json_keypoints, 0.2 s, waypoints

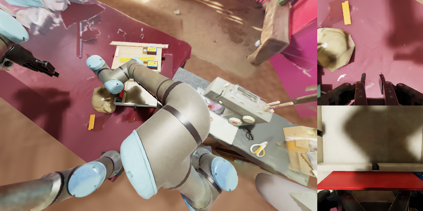R 508 282 25, 0 0 -100, -100 8 0, 80. L 519 586 236, 0 0 -100, 7 100 0, 30. Camera 180 -2 680, 30 -3 -95, -3 -100 2
{"right": {"points": [507.1, 281.4, 144.9, 557.3, 278.0, 25.1, 457.8, 285.8, 24.8]}, "left": {"points": [519.2, 586.0, 356.4, 520.9, 610.8, 236.4, 517.3, 561.3, 236.4]}}

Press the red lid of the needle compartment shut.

{"right": {"points": [508.2, 281.3, 148.4, 558.3, 278.2, 28.5, 458.3, 285.7, 28.4]}, "left": {"points": [517.5, 581.0, 354.7, 519.2, 598.5, 234.7, 515.6, 563.4, 234.7]}}
